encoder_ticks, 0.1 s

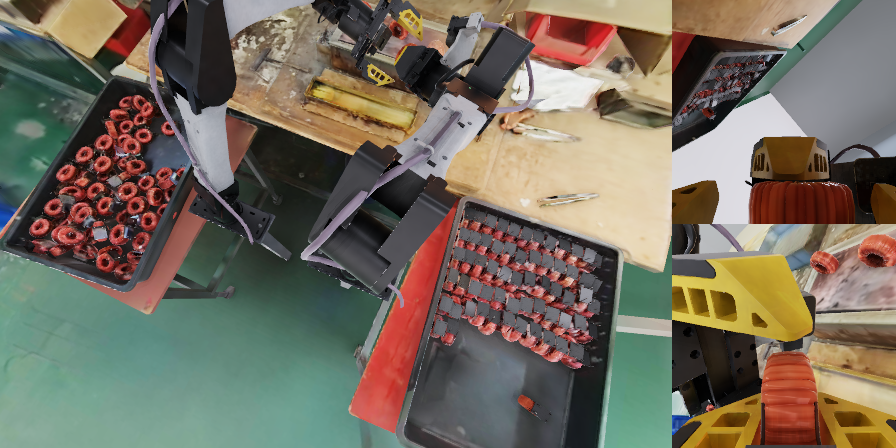R joints -14 81 58 -15 -61 13, 375 -109 234, 57 76 -30, 40 -58 -71, 19. L joints -16 114 99 -48 69 -77, 382 -99 233, -9 -94 -32, 71 -28 64, 75. Camera -77 -168 654, 23 12 -96, 41 -91 -1
1894,2974,2705,1876,1359,2194,19,1870,3343,3171,1507,2839,1176,75

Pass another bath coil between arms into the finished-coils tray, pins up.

1866,2964,2719,1818,1330,2149,0,1902,3363,3233,1365,2861,1285,76
